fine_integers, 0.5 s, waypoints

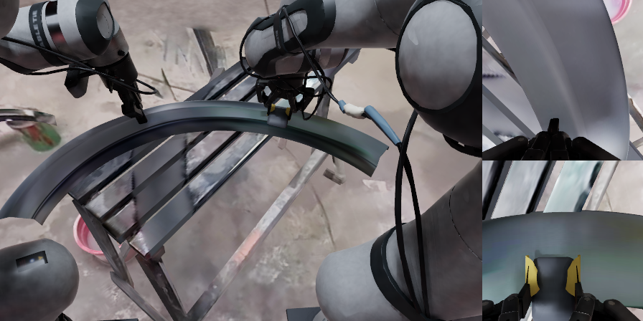R 502 -191 1002, 7 1 -100, -29 -96 -3, 51. L 476 152 1016, -4 -19 -98, 99 12 -7, 0. Camera -132 -25 1602, 62 -7 -78, -7 -100 4
50199,-19101,100195,-30830,4635,-1113,5117,47592,15193,101596,20022,22807,-2659,0

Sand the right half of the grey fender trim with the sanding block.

46126,-27137,99297,-30426,7691,-1219,1071,46812,15050,99995,20097,22947,-2926,0
